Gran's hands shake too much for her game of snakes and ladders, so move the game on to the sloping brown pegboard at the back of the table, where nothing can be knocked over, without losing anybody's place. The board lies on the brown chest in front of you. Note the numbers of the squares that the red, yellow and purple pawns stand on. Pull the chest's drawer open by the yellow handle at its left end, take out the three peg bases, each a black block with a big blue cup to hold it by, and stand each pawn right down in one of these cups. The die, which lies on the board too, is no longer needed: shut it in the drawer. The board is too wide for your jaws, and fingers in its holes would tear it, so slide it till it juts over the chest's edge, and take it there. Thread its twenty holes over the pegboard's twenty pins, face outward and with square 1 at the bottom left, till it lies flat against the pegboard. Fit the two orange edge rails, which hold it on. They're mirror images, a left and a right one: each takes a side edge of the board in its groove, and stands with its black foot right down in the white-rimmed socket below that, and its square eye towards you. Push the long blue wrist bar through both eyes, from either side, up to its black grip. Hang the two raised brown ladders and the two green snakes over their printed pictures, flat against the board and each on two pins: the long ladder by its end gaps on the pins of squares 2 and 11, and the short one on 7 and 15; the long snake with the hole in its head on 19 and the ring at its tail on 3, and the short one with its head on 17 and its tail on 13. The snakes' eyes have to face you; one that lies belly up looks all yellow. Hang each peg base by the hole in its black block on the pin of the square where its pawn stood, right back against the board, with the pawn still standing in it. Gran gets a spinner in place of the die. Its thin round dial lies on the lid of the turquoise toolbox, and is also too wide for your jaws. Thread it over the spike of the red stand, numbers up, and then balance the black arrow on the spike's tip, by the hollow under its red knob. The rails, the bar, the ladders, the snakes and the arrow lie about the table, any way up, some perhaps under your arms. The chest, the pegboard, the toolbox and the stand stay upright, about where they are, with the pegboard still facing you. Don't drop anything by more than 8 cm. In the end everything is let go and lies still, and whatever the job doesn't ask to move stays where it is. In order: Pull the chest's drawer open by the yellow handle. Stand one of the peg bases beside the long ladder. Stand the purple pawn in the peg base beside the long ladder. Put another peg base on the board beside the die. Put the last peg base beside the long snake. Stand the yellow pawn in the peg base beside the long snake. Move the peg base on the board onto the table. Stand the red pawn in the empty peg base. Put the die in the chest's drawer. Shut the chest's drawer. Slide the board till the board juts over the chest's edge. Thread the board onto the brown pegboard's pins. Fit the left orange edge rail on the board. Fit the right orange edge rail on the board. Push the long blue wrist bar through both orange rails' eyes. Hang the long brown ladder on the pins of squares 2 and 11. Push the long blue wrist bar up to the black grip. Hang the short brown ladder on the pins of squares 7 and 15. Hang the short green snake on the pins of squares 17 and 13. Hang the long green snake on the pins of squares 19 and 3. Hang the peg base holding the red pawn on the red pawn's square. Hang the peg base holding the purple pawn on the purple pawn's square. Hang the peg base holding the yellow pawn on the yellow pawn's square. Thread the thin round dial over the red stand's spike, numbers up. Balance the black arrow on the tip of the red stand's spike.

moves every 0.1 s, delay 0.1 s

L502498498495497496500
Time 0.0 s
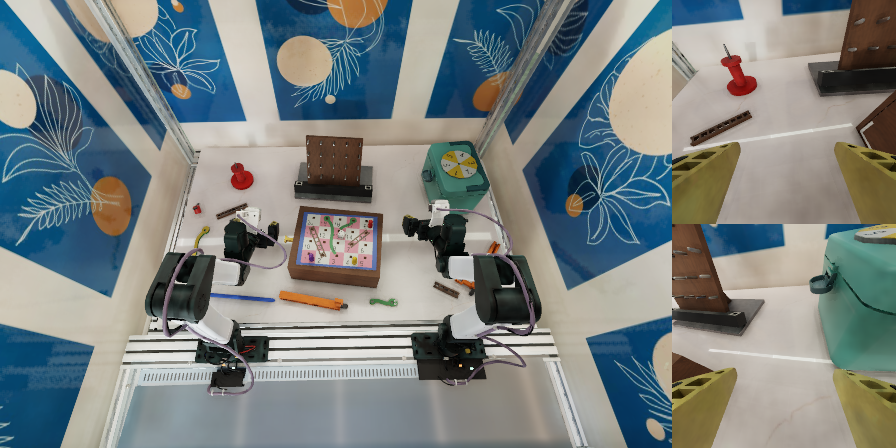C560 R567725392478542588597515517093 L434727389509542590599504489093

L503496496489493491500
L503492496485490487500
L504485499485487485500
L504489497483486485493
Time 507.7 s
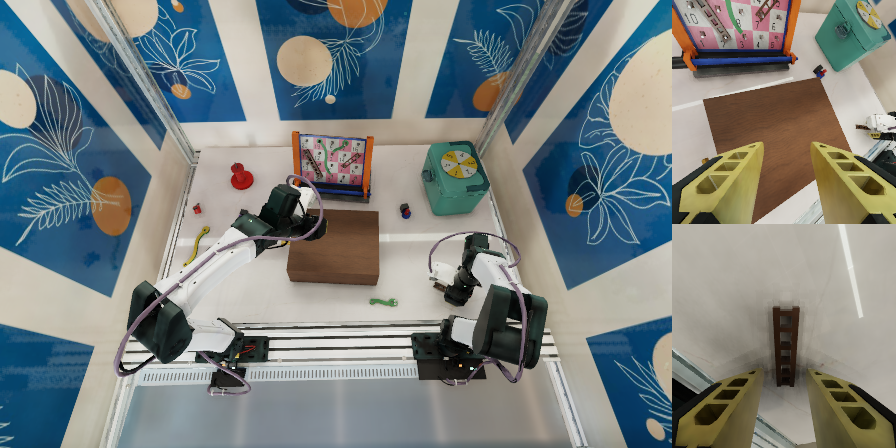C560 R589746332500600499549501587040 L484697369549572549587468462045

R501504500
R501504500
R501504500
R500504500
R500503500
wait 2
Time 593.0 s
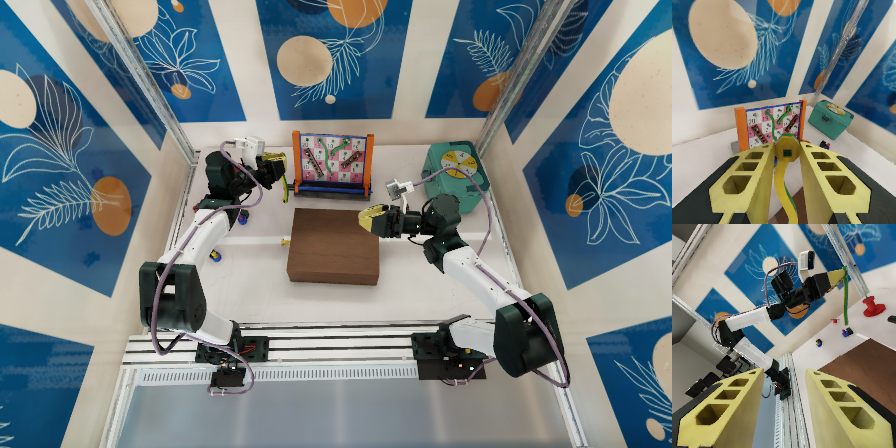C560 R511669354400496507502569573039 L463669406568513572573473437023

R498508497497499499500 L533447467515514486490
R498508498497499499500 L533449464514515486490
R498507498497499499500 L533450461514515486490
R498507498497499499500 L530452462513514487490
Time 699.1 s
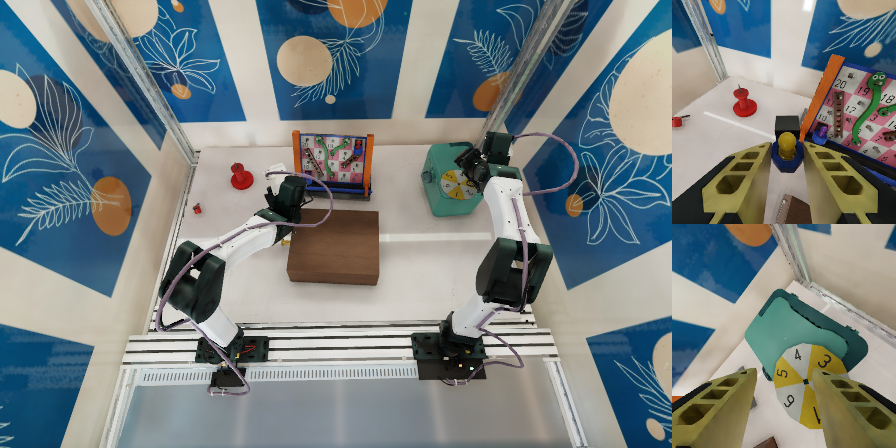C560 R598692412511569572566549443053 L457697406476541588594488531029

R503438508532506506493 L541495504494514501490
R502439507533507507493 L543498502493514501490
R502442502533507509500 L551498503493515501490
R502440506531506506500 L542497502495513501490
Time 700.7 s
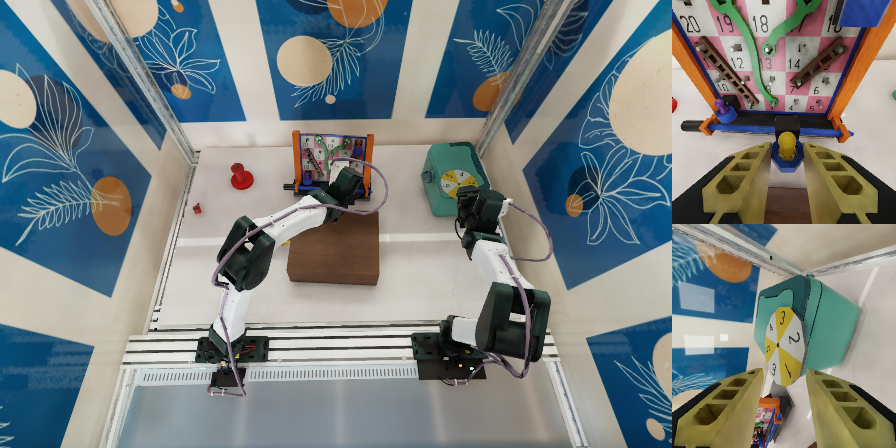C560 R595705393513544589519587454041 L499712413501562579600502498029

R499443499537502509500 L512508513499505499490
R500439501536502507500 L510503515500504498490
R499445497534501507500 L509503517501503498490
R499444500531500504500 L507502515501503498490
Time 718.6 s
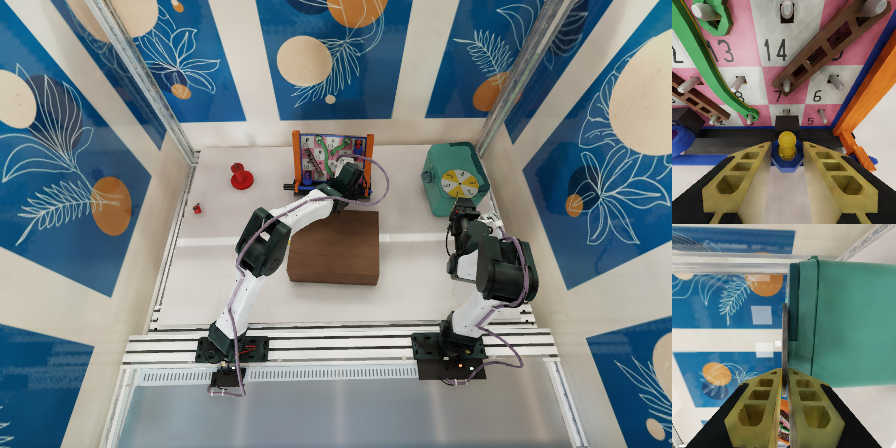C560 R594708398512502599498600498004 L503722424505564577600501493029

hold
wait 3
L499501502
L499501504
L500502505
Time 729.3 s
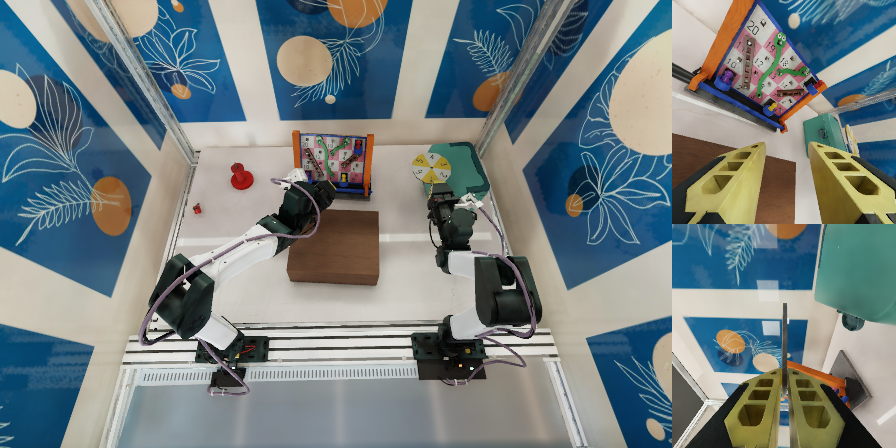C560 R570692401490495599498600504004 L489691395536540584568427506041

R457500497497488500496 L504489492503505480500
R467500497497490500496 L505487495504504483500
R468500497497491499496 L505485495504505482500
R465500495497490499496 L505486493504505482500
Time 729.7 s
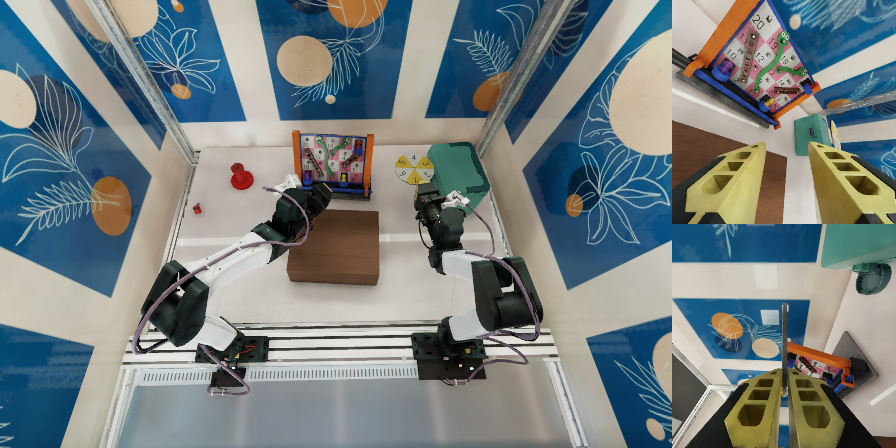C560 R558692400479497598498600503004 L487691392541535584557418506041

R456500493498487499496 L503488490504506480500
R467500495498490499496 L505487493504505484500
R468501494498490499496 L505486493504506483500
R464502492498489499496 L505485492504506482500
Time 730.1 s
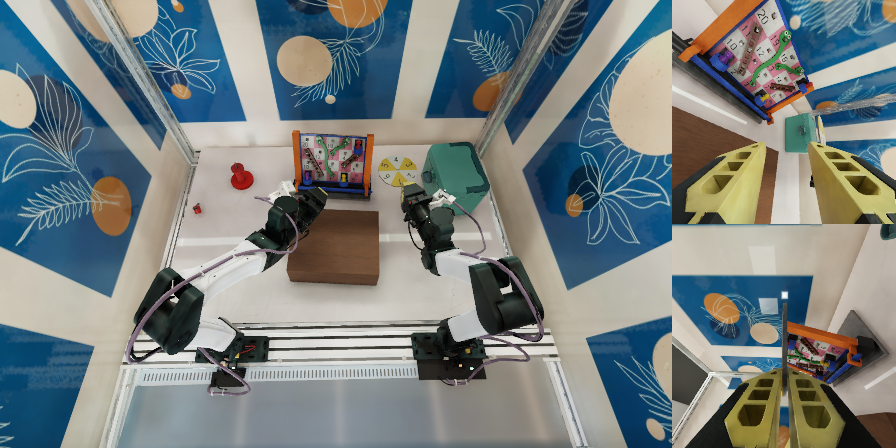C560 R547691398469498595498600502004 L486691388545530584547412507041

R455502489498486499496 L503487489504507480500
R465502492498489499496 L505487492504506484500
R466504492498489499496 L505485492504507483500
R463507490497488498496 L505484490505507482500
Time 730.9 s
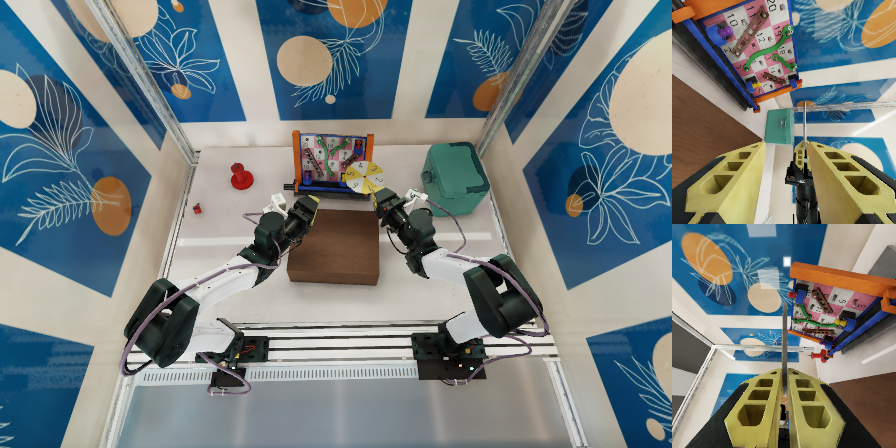C560 R523688391448496585497600502004 L483691381555517582520402507041

R468518493495490497496 L503485486505509481500
R470518493496490497496 L505483491506508486500
R475517495496492497496 L507481495507507490500
R475517495496492497496 L507483497507506494500
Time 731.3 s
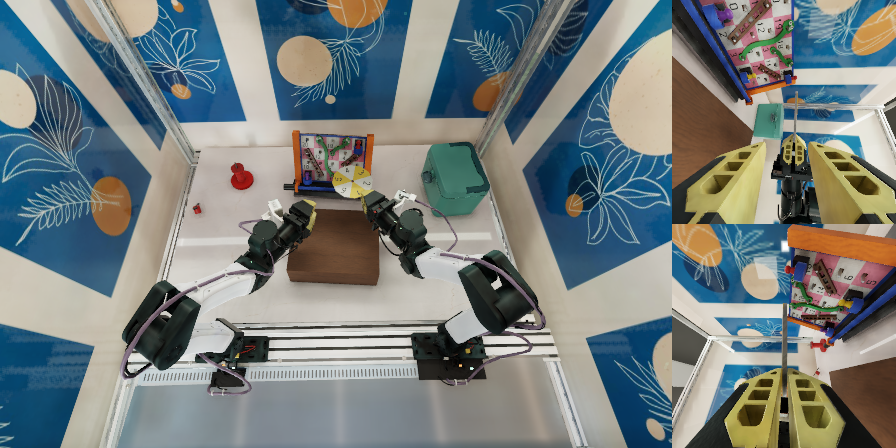C560 R516689388442498581497600501004 L482691378559510580507401507041

R481513496497493498496 L506487498506505496500
R484513497497494498496 L505491498505505497500
R485514498497494498496 L505492498504505498500
R483514498497494498496 L505493498504504498500
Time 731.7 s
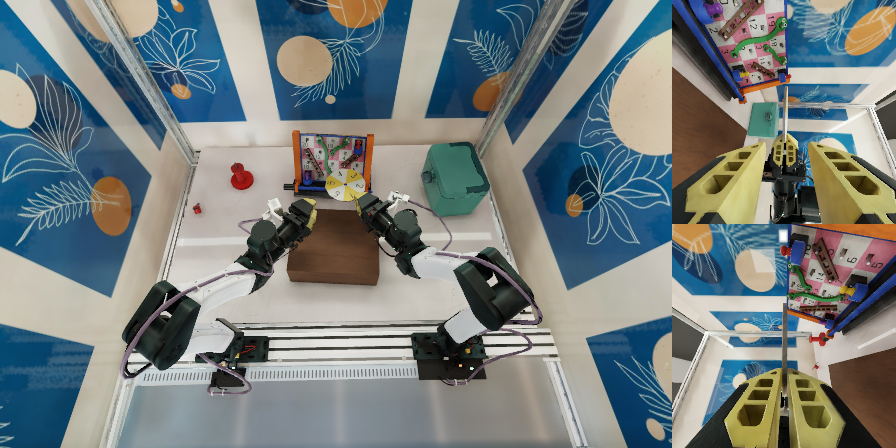C560 R510691387438499578498600500004 L483688378560506580503400505041

R483513498498494498496 L505493498504504498500
R484512497498494498496 L505493498504504498500
R485511497498494498496 L505493498504504498500
R486510497499495499496 L505493498504504498500
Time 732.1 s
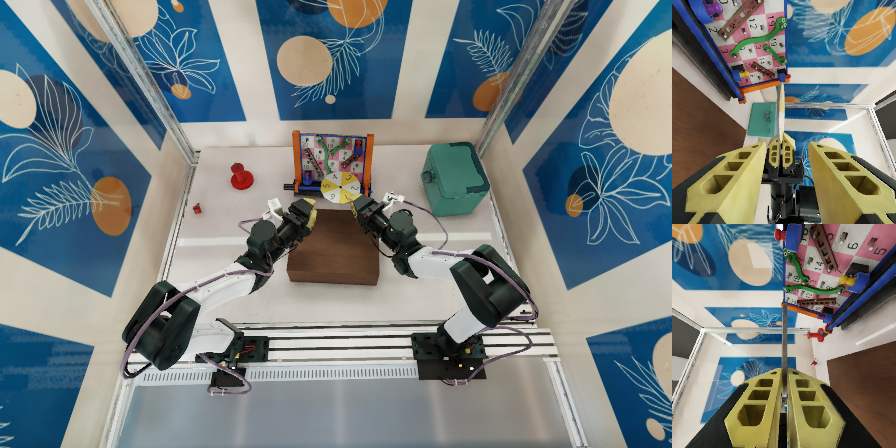C560 R507692386435500576499600499004 L483688378560506580503400505041

R488510498499496499496 L505493498504504498500
R491510499499496499496 L504494498504504499500
R493507500499497499496 L503497499503503499500
R494506501 L502501500
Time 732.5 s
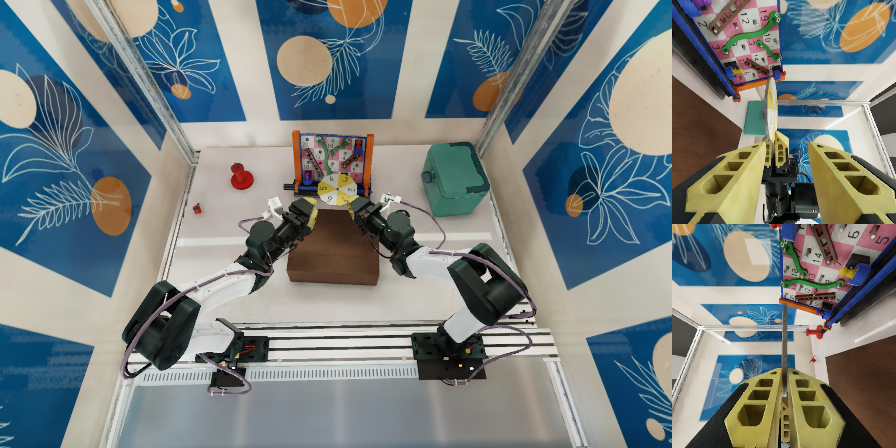C560 R505693385434501575500600498004 L483686378562502579501400502041

R494506501 L502503500
R494506501 L501504501
R494507500 L501505501
R494507500499497499496 L501506501
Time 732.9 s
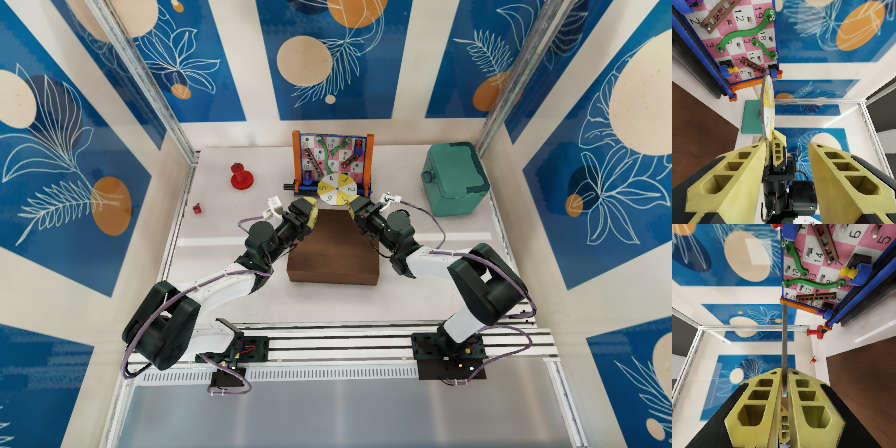C560 R505693385434501575499600498004 L484685377562500578500400500041

R495506500 L501506501
R496505500 L501505501
R496505500 L501505502
R496505500 L501506502
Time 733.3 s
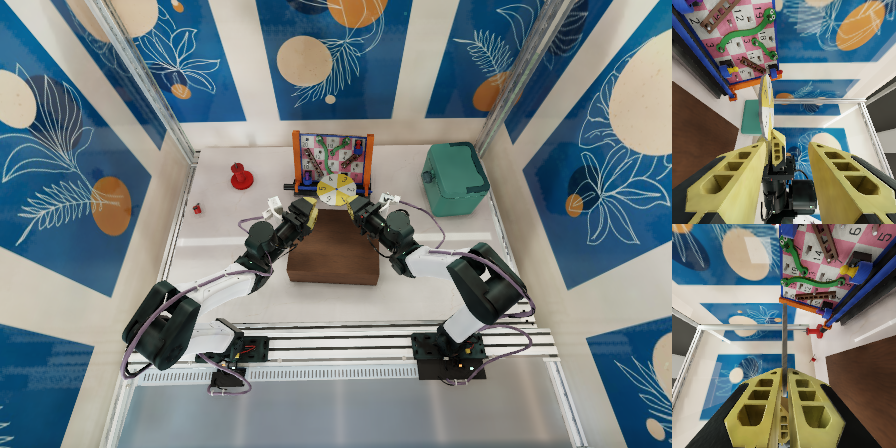C560 R505694385433501575500600498004 L484685377562500578500400500041

R496505500 L501505502
R496505500 L501505502
R497505500 L501506502
R498503500 L501506502
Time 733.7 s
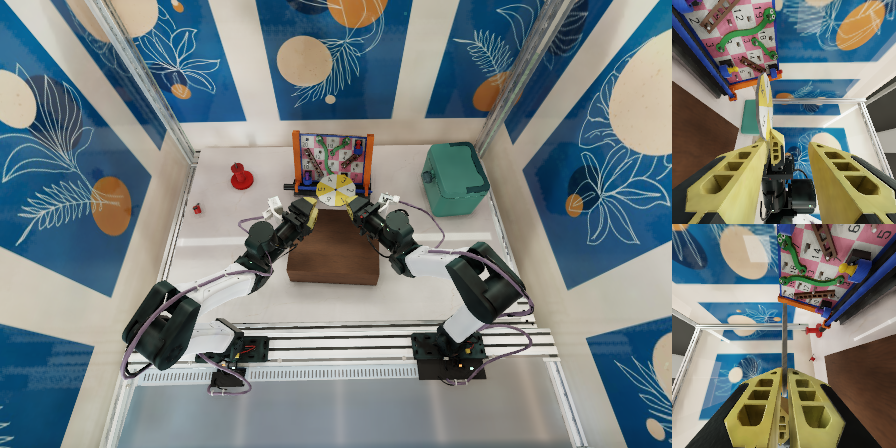C560 R504695385433502574500600497004 L484685377563500578500400500041

L501505502
L501506502
L501506502
L502504505501500500500
L504502507503500498500
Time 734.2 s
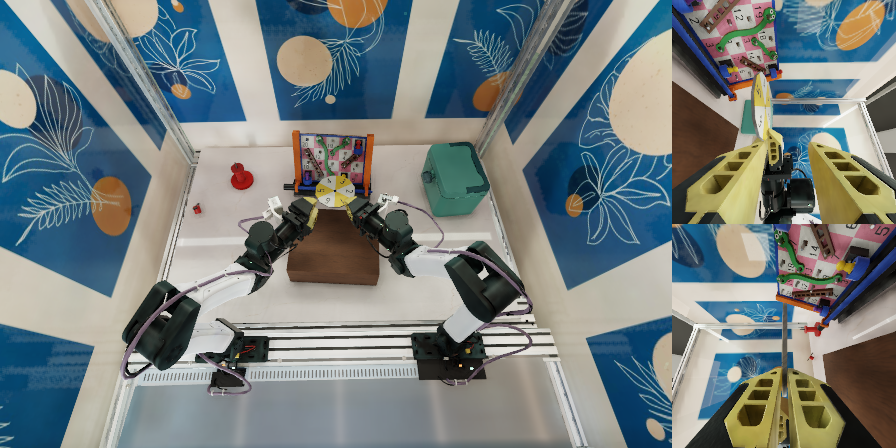C560 R504695385432503573500600496004 L484685377563500578500400500041

L505505510504500497500
L505507512503500497500
L505512512501500498500
L504517511499500499500
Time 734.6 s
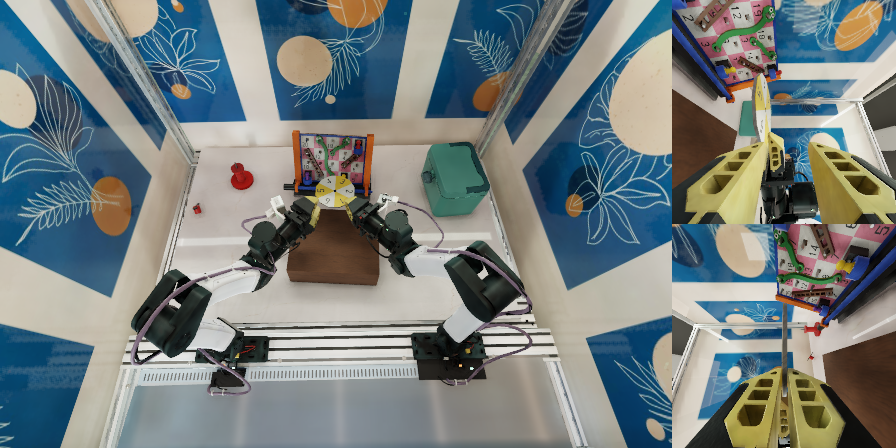C560 R504695385432503573500600496004 L485687380562497578498400498041

L504520510497501500500
L504520508496501501500
L503517506496501501500
L505512508
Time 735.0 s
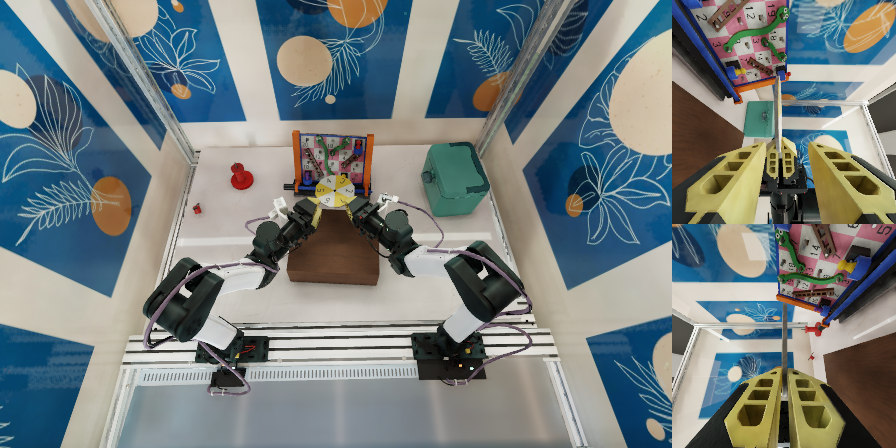C560 R504695385432502573500600497004 L486692382562500578498400501041

L507508509
L508505511
L507500511
L509495512
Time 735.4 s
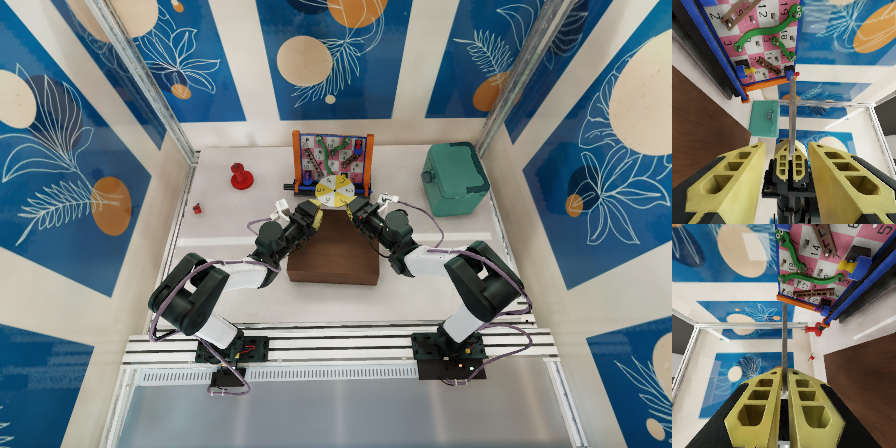C560 R504695385432502573500600497004 L486696383563503578499400504041

L510495513
L510496513
L509497511
L507498508
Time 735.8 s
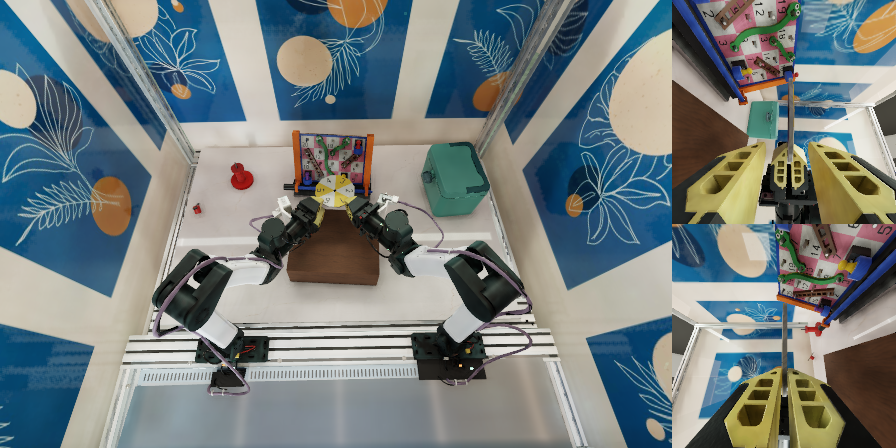C560 R504695385432502573500600497004 L488696385563502578499400504041

L506498507
L506498507
L506498507
L506498507
L505497507
L505497506
L504497505
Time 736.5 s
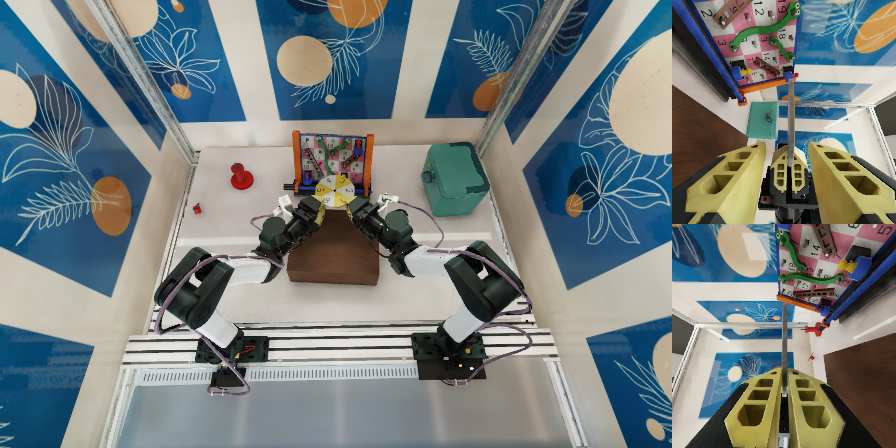C560 R504695385432502573500600497004 L488696386563502578499400504041

L503499504
L503499504
L503499504
L504499503
L504499503
L503498503
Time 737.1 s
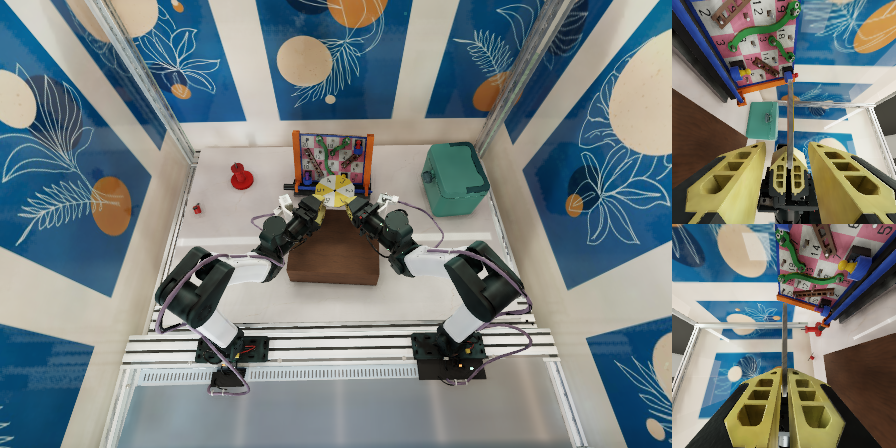C560 R504695385432502573500600497004 L488695386563502578499400504041

L502498503
L501498503
L501498503
L502499503
L502499502
L502499502
L502498503
L502498503
L502498503
L502499502
L502499502
L501499502
L501499502
L501499502
L501499502
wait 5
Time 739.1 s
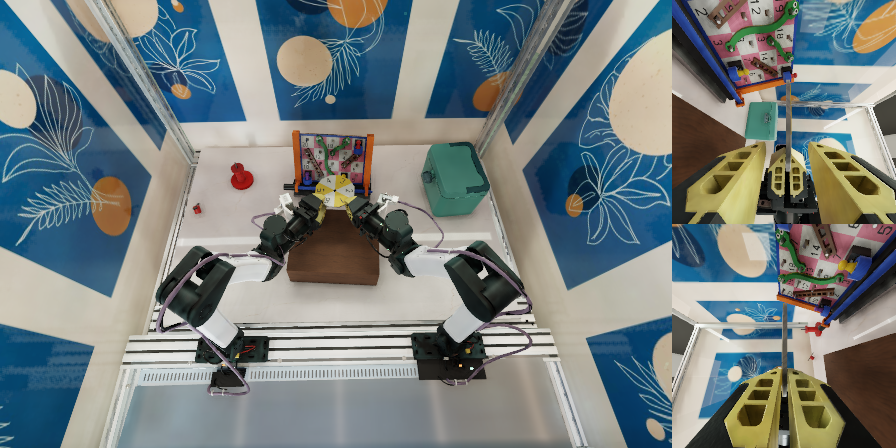C560 R504695385432502573500600497004 L489695387563502578499400503041

hold
hold
hold
L500501500500500500460
L500501500500499500460
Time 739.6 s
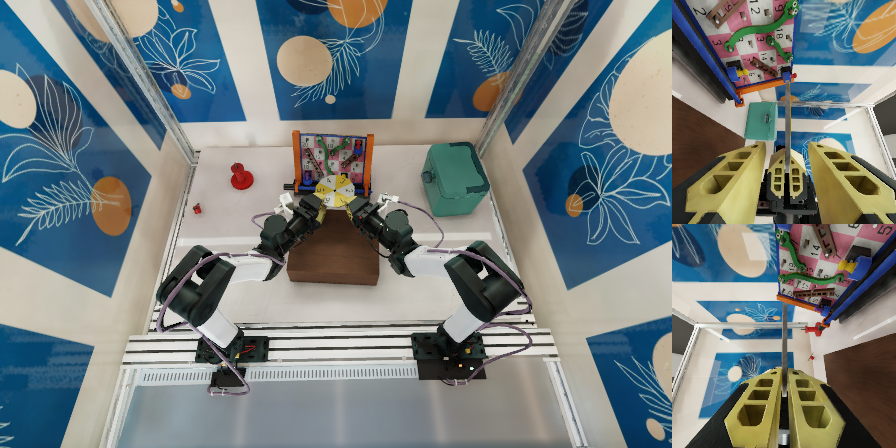C560 R504695385432502573500600497004 L489695387563501578499400503029

L500501500500499500483
hold
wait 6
R500499500500500500531
R500500500500500500531
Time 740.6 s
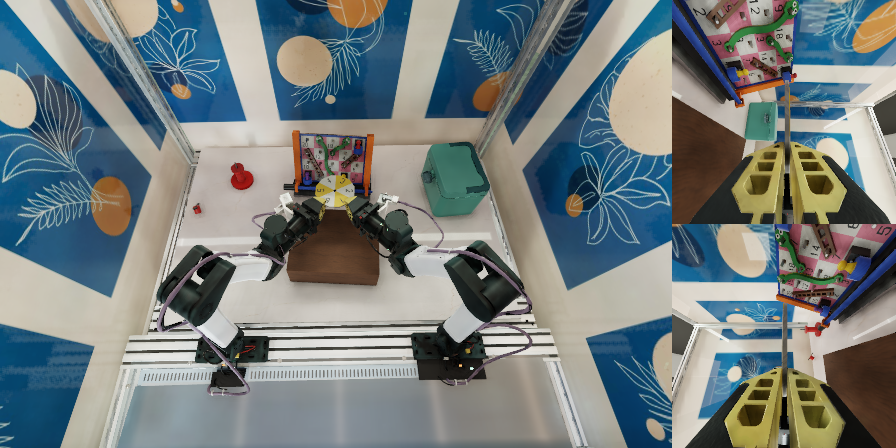C560 R504695385432503573500600497009 L489695387563501578499400503004

R500499500500500500520
L498500500
L498499500
hold
R505499494
R510498489501500500500
R516498482
R522498474
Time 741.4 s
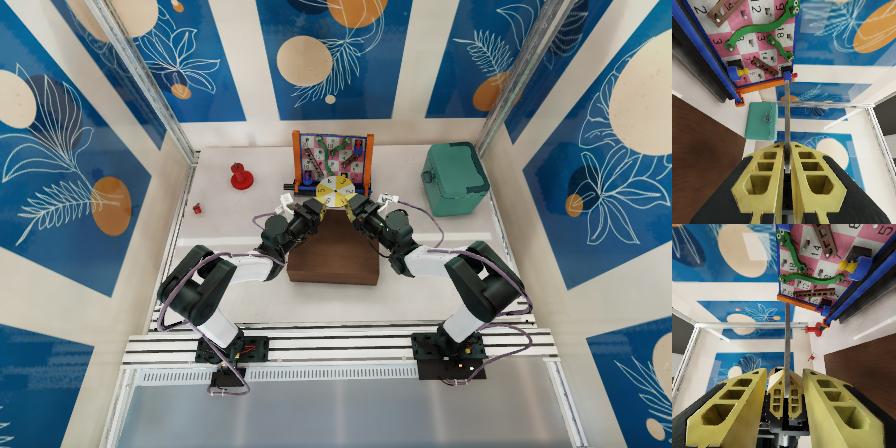C560 R504695385432502573500600497034 L489695387563502578499400503004

R522498474 L485498507501496500496
R521499477 L471496514501492500496
R520503480 L461494519501488501496
R516506484 L467493515501490501496
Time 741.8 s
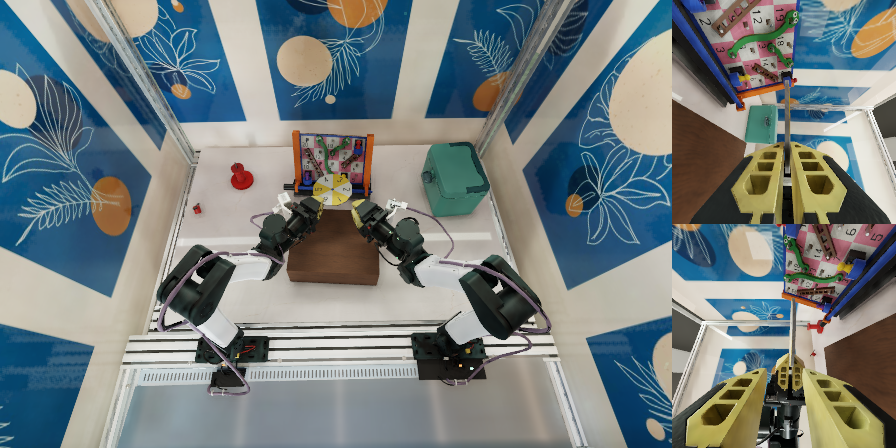C560 R509692378432500573499600499034 L485695390559502581498400503004

R511507489 L468492513501490501496
R507508493 L466493514501489501496
R506509494 L458494518500486502496
R506510494 L466495514500489502496
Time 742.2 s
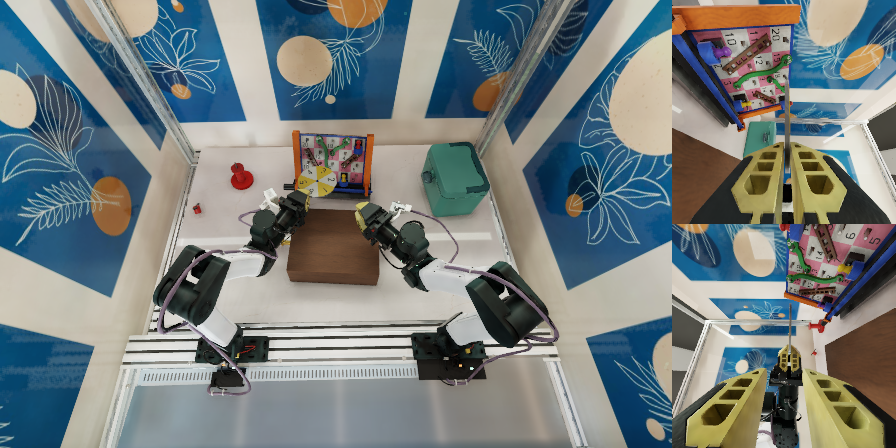C560 R511691376432499573498600500034 L477694394551500586498400502004

R506510494 L467494514500489502496
R506509495 L465493516501488502496
R506509495 L458492520501486502496
R506510495 L466491517501489502496
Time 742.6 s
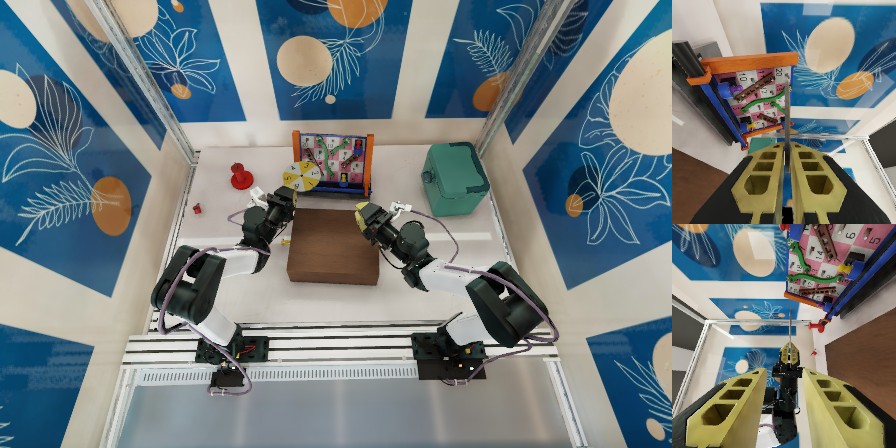C560 R511691376431499573498600500034 L466694399540502592498400503004

R506510495498501498500 L467493518501489502496
R506509495 L466496518500488502496
R507509495498501498500 L459499522499486503496
R506510495497501498500 L467503518498489503496
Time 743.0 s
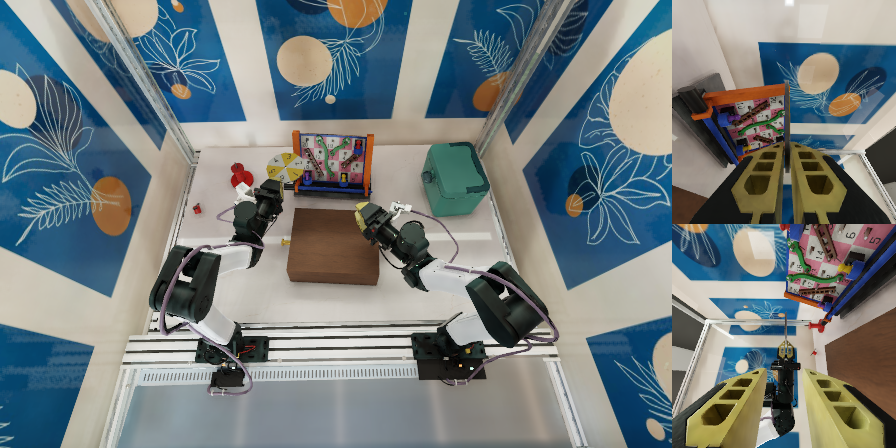C560 R511691376431499573498600500034 L454692404529499596497400500004

R506510495497501498500 L467508518497489503496
R506509495 L465510519497489503496
R507510495498501498500 L458510523497487503496
R506510495498501498500 L466507518498489503496
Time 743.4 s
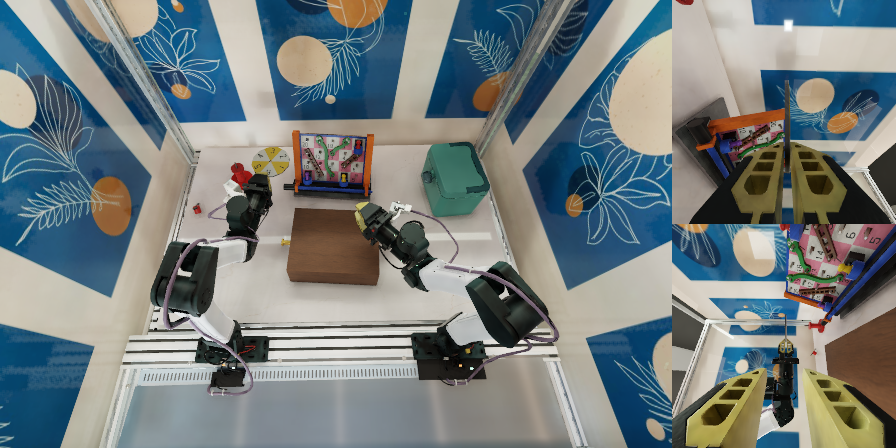C560 R511691376431499573498600500034 L444691409517499599497400500004

R506510495498501498500 L467507517498489503496
R506510495497501498500 L466508519498489503496
R507509495498501498500 L459510523498488503496
R506509495 L466509518498490503496
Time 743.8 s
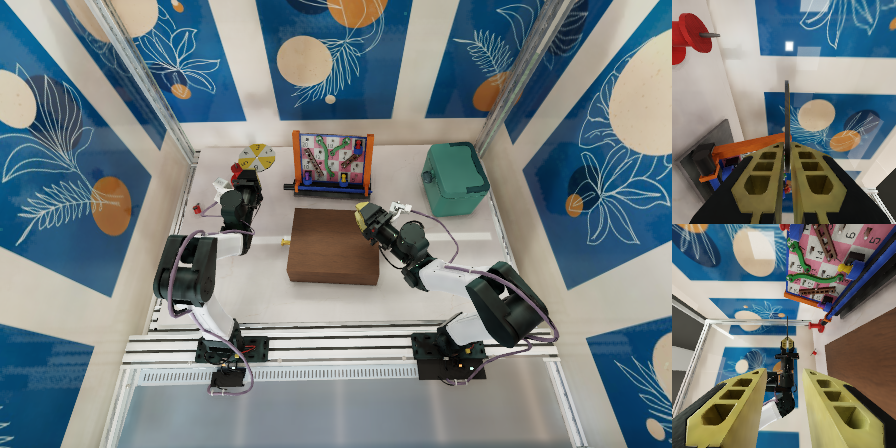C560 R511692376431499573498600500034 L431694416503501600497400501004

R506509495 L468511518499491503496
R506509495 L468512520499491503496
R506509495498501498500 L463514524500489504496
R507510495497501498500 L471508517501491504496
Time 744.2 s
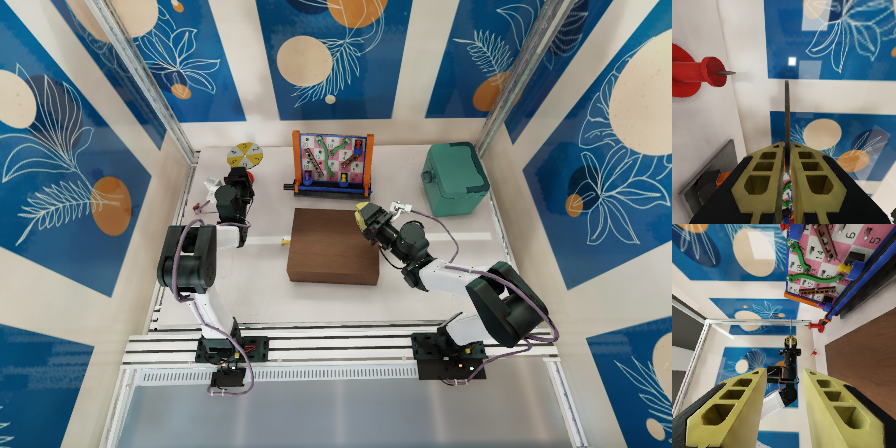C560 R511692376431499573498600500034 L421699421494503600497400503004

R506507496 L476505515502493503496
R504504498 L480504514502495503496
R503506499 L484501513502496503496
R503507499 L484505512502496503496
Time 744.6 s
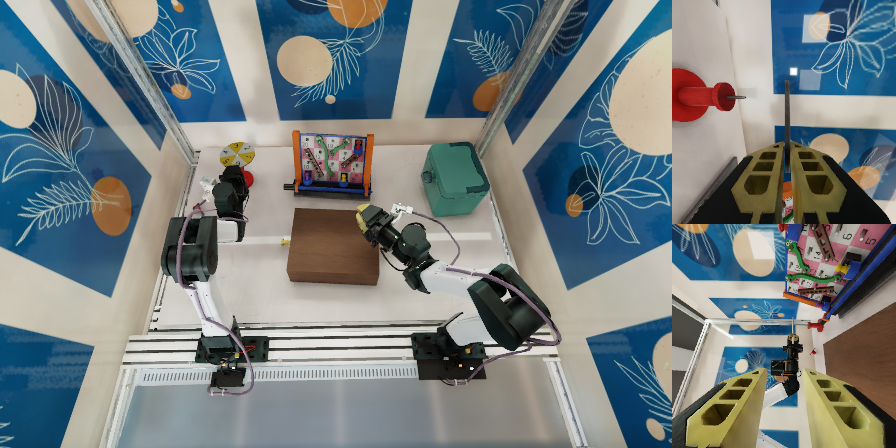C560 R512692375431499573498600500034 L414702426487504599498400504004

R503507499 L487506511502496503496
R503507499 L487507512501497503496
R503507499 L489504508501497503496
R503507499 L490502507502498503496
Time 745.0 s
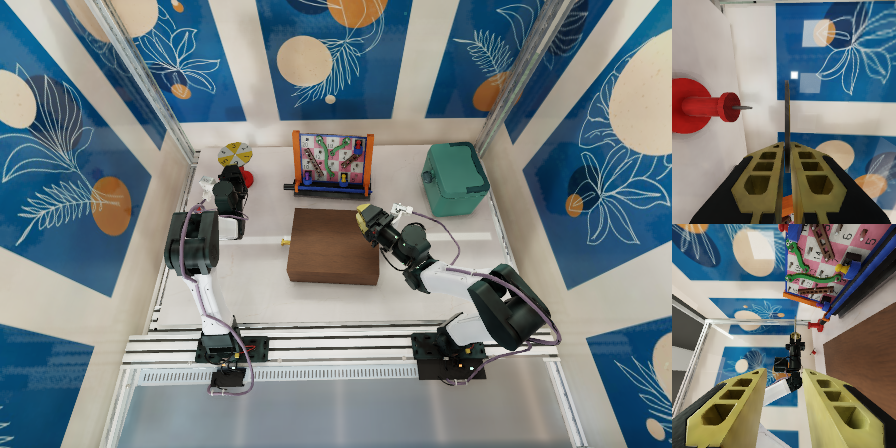C560 R512692375431499573498600500034 L412706429484504599498400504004

R503507500 L491501508502498503496
R502506500 L491504509501498503496
R502504501 L491505508501498503496
R501503501 L491505508501498503496
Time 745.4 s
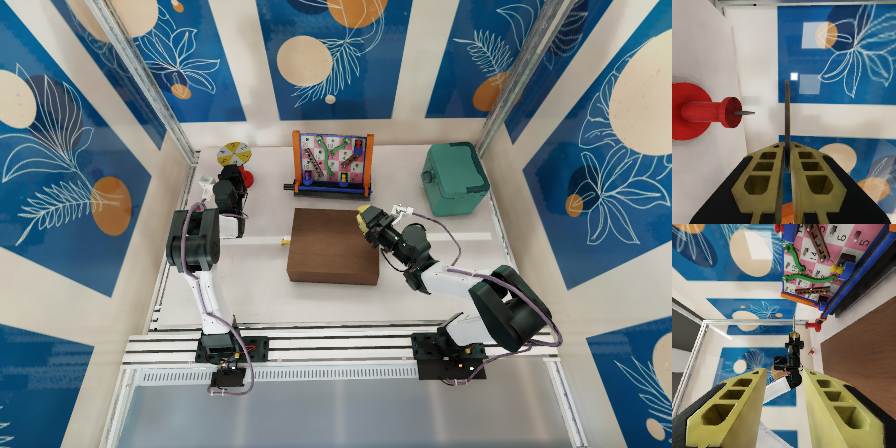C560 R512693375432501573499600498034 L411707430483504599498400503004

R501502501 L492504507501498503496
R501502501 L493502506501498503496
R501502501 L493499504501498503496
R501502501 L494498503501499503496
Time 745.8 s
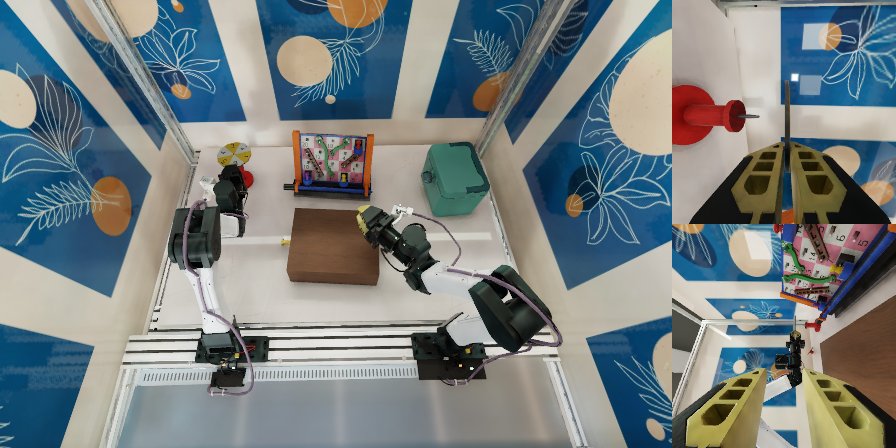C560 R512693375432501573500600498034 L410709432482504598498400504004

L494499503501499503496
R501502501 L494499503501499503496
L494499503501499503496
L494499503501499503496
L494499503501499503496
L495499502
L498499501
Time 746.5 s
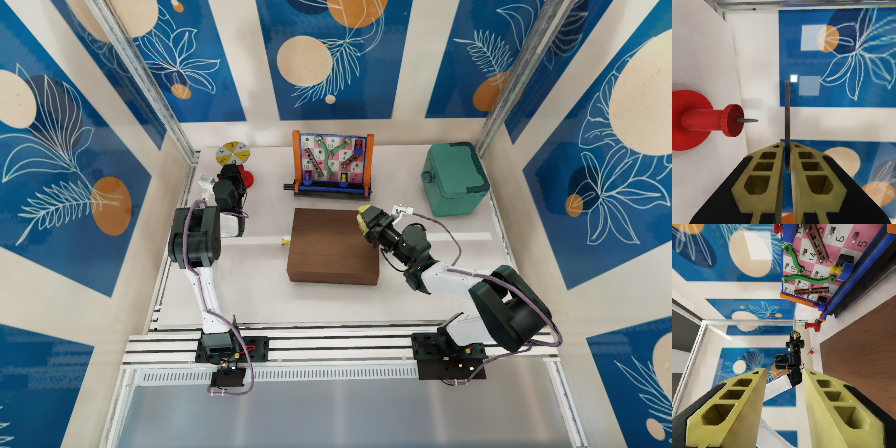C560 R513693375432501573500600498034 L409709432482503598499400503004

hold
hold
hold
hold
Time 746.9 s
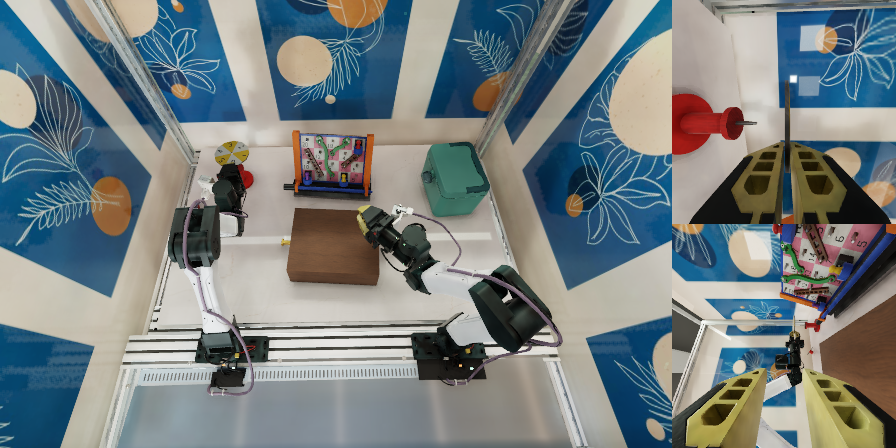C560 R513694375432501573500600498034 L408708433481503598500400503004

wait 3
L499506499
L498511498
L498511498
L498512497
L499510496
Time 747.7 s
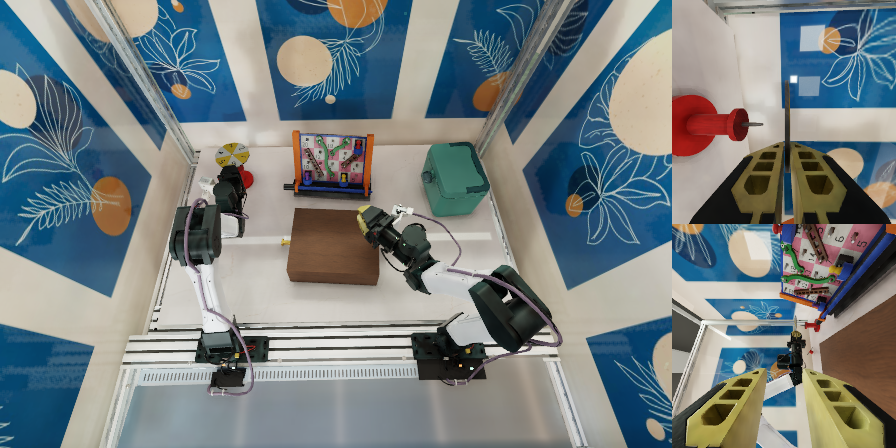C560 R513694375432501573500600498034 L408711433481502598500400503004

L499509496
L500511496
L500512496
L500514496
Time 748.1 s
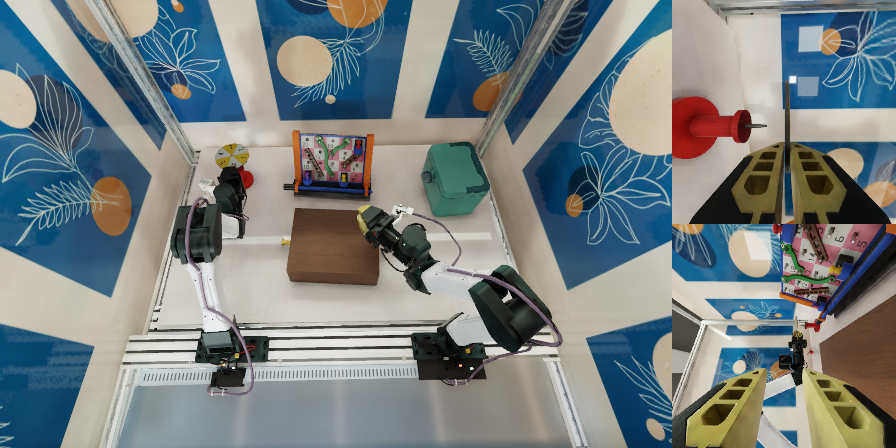C560 R513694375432501573500600498034 L407712433481501598500400501004

L500515496
L500512496
L500508496
L500505496
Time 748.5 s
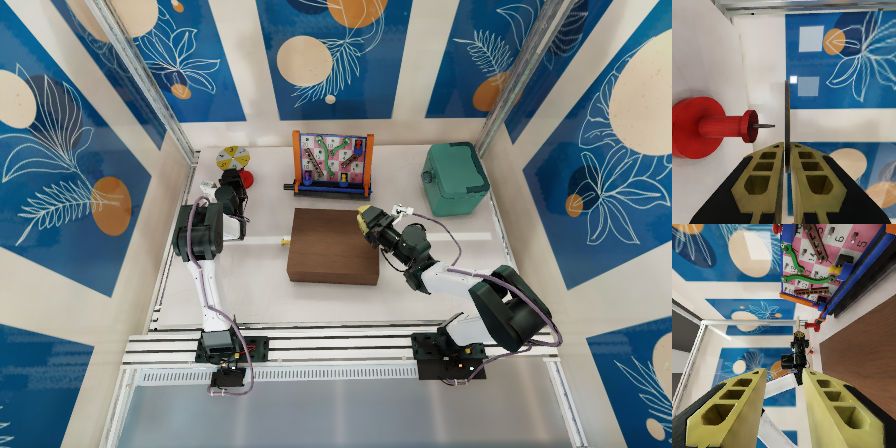C560 R513694375432501573500600498034 L407715433481501598500400501004

L501505496
L501506496
L501506496
L501506496
L501507496
L501506496
L500506496
L500506496
L500506496
L500506496
L500507496
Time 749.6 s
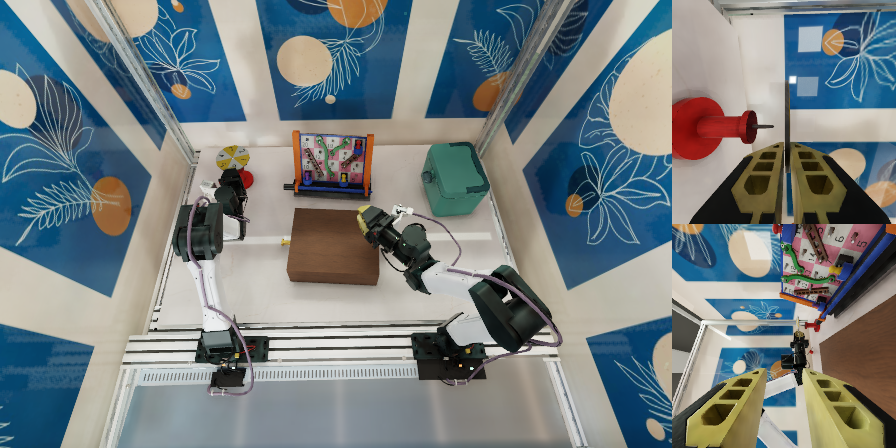C560 R513694375432501573500600498034 L407715433481501598500400501004

L501507497
L501505499
L502505500500501500496
L502505500
